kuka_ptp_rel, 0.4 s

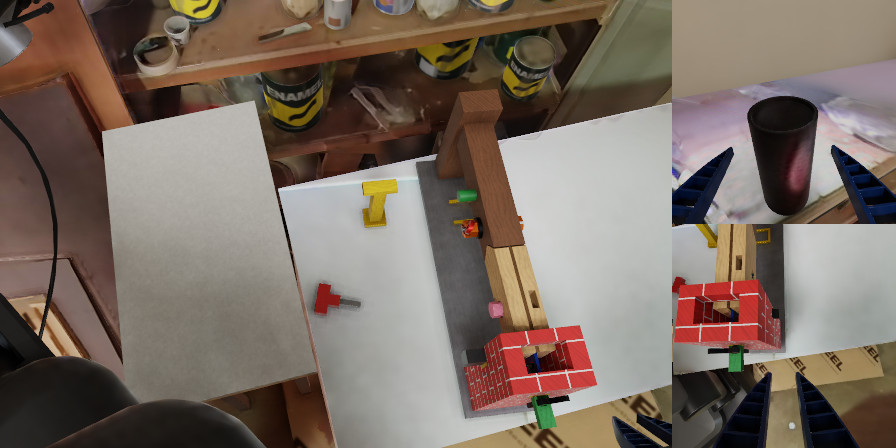R joints -62 -94 52 -112 68 -58 74, 387 -216 182, 24 45 -86, 76 -64 -12, 23. L joints 16 74 23 -80 14 11 29, 442 745 270, 86 50 -14, 50 -87 0, 99. Camera 152 -21 775, 29 28 -91, 69 -72 0

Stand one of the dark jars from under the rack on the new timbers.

R: GRIP(24.1)
L: PTP_REL {A1 -5.30, A2 1.25, A3 -4.82, A4 4.95, A5 0.40, A6 -1.72, A7 0.11}
L: GRIP(95.9)
